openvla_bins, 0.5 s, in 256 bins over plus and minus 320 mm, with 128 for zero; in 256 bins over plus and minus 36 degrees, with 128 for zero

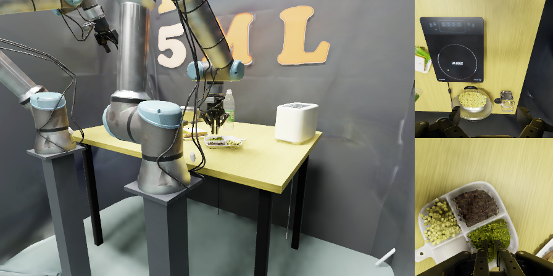R 35 -31 1121, 0 97 25, -95 -8 31, 13. L -480 -448 1259, 28 74 61, -84 -11 52, 88. Camera 311, 0 -97 -25

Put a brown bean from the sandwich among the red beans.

124 126 133 128 128 128 38 128 128 128 128 128 128 255
